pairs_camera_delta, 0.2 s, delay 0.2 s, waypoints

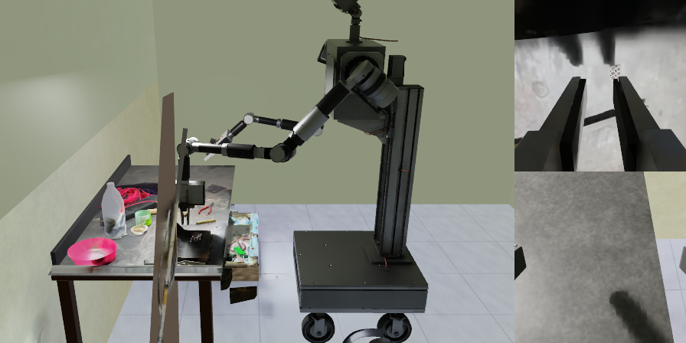R -260 -82 2580, -74 63 24, 1 -34 94, 82. L -278 193 1913, -3 94 35, -100 -2 -3, 13. Base. Camera 881, 0 -94 -34

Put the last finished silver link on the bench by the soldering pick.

R: position x=+0 y=+0 z=+0 | L: position x=+16 y=-2 z=-17 rotation rx=+0.1 ry=-0.3 rz=-0.4 grip=-1 | base forward=+0 left=+0 turn_left=+0.0
